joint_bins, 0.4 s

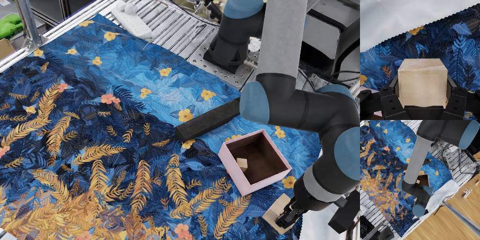R joints -155 -62 94 -123 -90 -51, 520 385 117, 0 0 -100, 97 -26 0, 57. Camera 913 215 776, -57 -22 -79, -51 85 13

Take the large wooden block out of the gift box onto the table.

128 131 130 123 128 128 50
